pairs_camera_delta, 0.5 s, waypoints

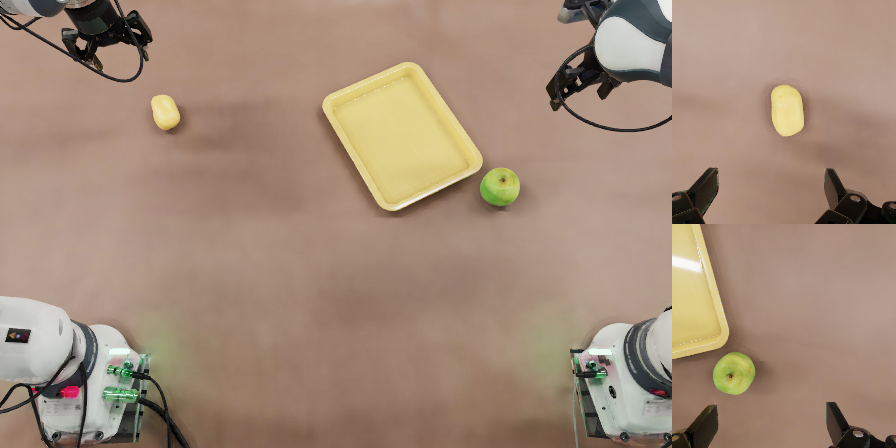R 438 -221 895, 3 38 92, 96 -26 8, 84. L -423 -320 990, 4 40 92, 95 -30 9, 84. Camera 1029, -2 -35 -94

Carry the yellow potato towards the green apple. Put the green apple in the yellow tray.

R: position x=-73 y=+108 z=+104 rotation rx=+1.7 ry=-4.7 rz=-11.0 | L: position x=+9 y=+31 z=+128 rotation rx=+2.5 ry=-4.3 rz=-7.6
